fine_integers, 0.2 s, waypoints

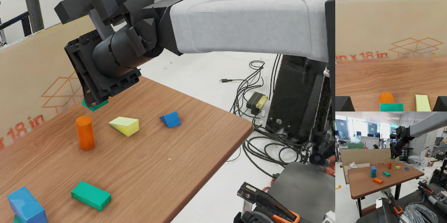R 613 -29 120, 78 -3 -63, -5 -100 0, 30. Camera 162 346 526, 50 -62 -60, -78 -62 0
61341,-2876,12020,28194,-664,13421,3014

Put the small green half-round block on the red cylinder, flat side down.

61246,-2357,10730,28306,-926,12908,0
